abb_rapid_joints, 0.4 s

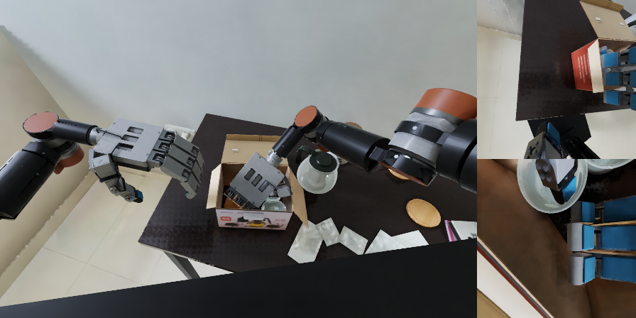R joints -26 105 34 0 101 89 -145, 478 -118 31, 54 -17 -82, 7 -97 24, 0, tips -98 -73 130, -82 -84 114, -49 -86 90, -26 -103 87. L joints -139 -80 -56 49 -116 -91 -89, 440 155 190, -2 0 -100, 21 -98 0, 97, tips -102 49 143, -130 164 143, -102 181 142, -70 190 140. Torso joints 505. Base. Head -8 52. Camera 129 -9 682, 61 -8 -79, -13 -99 0
T_ROB_R: MoveAbsJ [-25.5,104.8,33.8,0.2,101.4,89.3,-145.5], vmax, fine, tool0;
T_ROB_R: g_MoveTo 0.0;
T_ROB_R: Set_thumb [-97.8,-73.0,130.3];
T_ROB_R: Set_index [-81.6,-84.2,114.1];
T_ROB_R: Set_middle [-49.5,-86.2,89.6];
T_ROB_R: Set_ring [-26.1,-103.1,87.3];
T_ROB_L: MoveAbsJ [-139.4,-79.7,-56.2,48.6,-115.9,-91.4,-88.8], vmax, fine, tool0;
T_ROB_L: g_MoveTo 97.0;
T_ROB_L: Set_thumb [-102.2,48.9,143.5];
T_ROB_L: Set_index [-130.4,164.4,143.2];
T_ROB_L: Set_middle [-101.8,180.5,141.9];
T_ROB_L: Set_ring [-69.6,189.9,139.6];
Set_torso [505.0];
Set_base [0.0,0.0,0.0];
Set_head [-8.0,51.9];

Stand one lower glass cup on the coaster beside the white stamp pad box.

T_ROB_R: MoveAbsJ [-25.9,98.8,32.9,-17.9,103.0,89.9,-131.7], vmax, fine, tool0;
T_ROB_R: Set_thumb [-97.7,-73.1,130.1];
T_ROB_R: Set_index [-81.5,-84.1,113.9];
T_ROB_R: Set_middle [-50.1,-87.4,91.8];
T_ROB_R: Set_ring [-26.7,-104.3,89.6];
T_ROB_L: g_MoveTo 99.6;
T_ROB_L: Set_thumb [-102.2,48.8,143.6];
T_ROB_L: Set_index [-129.9,163.6,143.3];
T_ROB_L: Set_middle [-101.3,179.7,142.0];
Set_head [-7.8,51.8];
